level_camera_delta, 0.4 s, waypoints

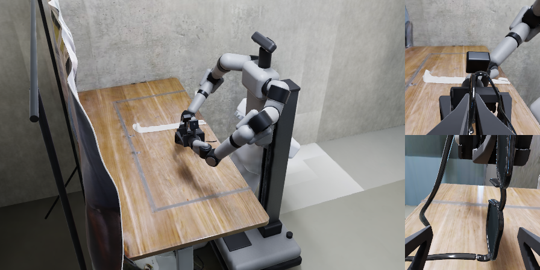R -56 1132 1592, 33 0 -94, -94 -5 -33, 89. L -61 1041 1567, -25 0 97, 97 0 25, 6. Camera 1252, 0 56 83, 100 0 0

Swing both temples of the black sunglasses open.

R494474499500499501500 L500500500500500500494
